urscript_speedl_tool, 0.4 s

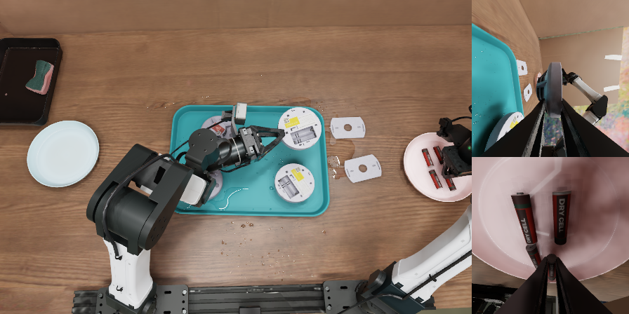R 520 780 224, -1 97 -25, 99 6 16, 13. L 90 674 285, 94 1 33, 5 -99 -11, 22. Camera 809, -1 94 33, 100 1 0

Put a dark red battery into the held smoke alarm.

speedl(in_tool([0.122, -0.208, -0.152, -0.15, 0.20, -1.02]), a=5) # right
rq_move(255) # right
speedl(in_tool([0.000, 0.000, 0.000, 0.00, 0.00, 0.00]), a=5) # left
rq_move(255) # left
